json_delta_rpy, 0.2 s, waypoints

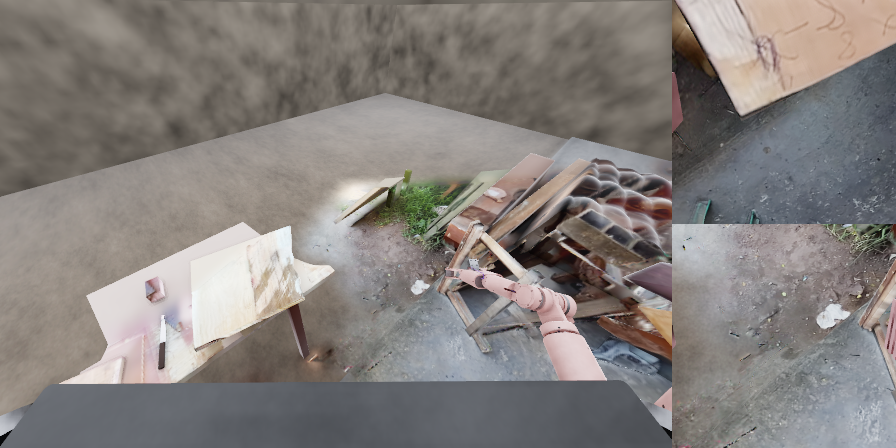R 575 -462 188, 73 -1 -68, 0 -100 2, 81. L -46 754 88, 5 -2 -100, 0 -100 2, 81. Base. Camera 57 1 909, 73 0 -68, -1 -100 0

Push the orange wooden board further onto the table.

{"right": {"position": {"x": 0.2, "y": 0.0, "z": 0.2}, "rotation": {"roll": 0.0, "pitch": 0.0, "yaw": -0.1}}, "left": {"position": {"x": -14.8, "y": 12.7, "z": -21.9}, "rotation": {"roll": 1.0, "pitch": 0.8, "yaw": -7.1}}, "base": {"forward": -0.3, "left": 0.0, "turn_left": 0.0}}
